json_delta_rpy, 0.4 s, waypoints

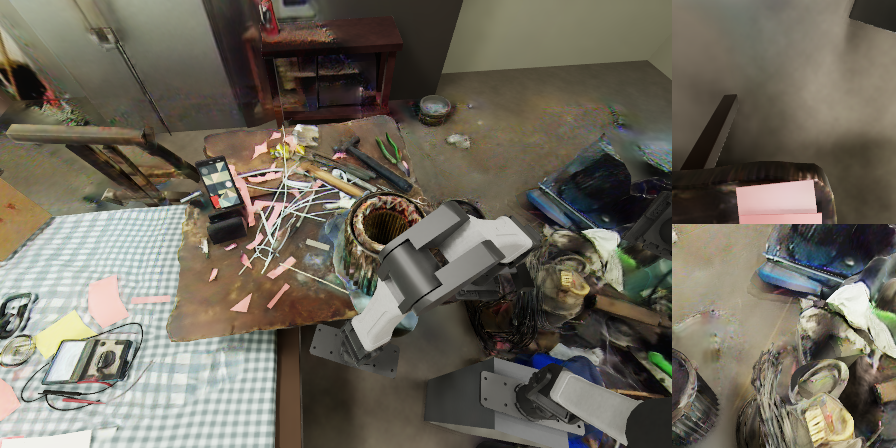R 310 -308 211, 70 -27 -66, -36 -93 1, 46. L 191 11 27, -2 2 -100, -96 -30 1, 49. Camera -122 191 728, 51 15 -84, 27 -96 -1

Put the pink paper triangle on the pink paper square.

{"right": {"position": {"x": -0.2, "y": 0.2, "z": 0.0}, "rotation": {"roll": 0.0, "pitch": 0.0, "yaw": 0.1}}, "left": {"position": {"x": -19.0, "y": -12.2, "z": 127.9}, "rotation": {"roll": -10.3, "pitch": -0.7, "yaw": 22.8}, "grip": 0.68}}
